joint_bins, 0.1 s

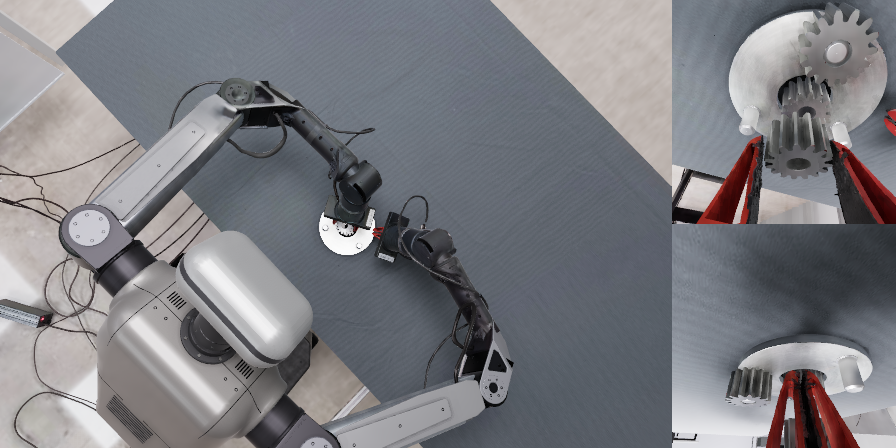R joints 17 146 -74 -5 -64 133, 360 -83 45, -20 40 -89, -90 -44 0, 0. L joints -21 171 -82 5 81 -117, 320 -21 69, -28 -14 -95, 48 -88 -1, 42. Camera 267 -36 1303, 3 3 -100, 71 -70 1

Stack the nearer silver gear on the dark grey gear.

129 127 128 129 128 127 0 129 129 127 128 128 128 74
